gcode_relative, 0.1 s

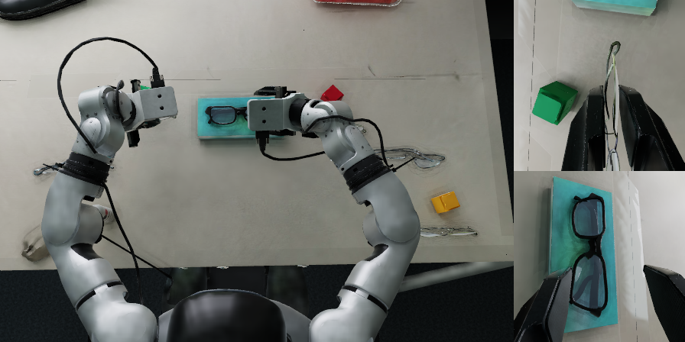R 387 -27 100, 28 65 -71, 91 5 41, 51. L 373 168 79, 22 -30 -93, -96 -22 -15, 10. Camera 128 -21 861, 18 -1 -98, 3 -100 1

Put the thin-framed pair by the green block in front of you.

T1 G91 G1 X-8.4 Y-14.3 Z-1.0 A-0.7 B0.5 C-0.7 S51.9
T2 G91 G1 X-11.0 Y-11.7 Z-0.7 A0.1 B0.3 C-0.8 S0.0
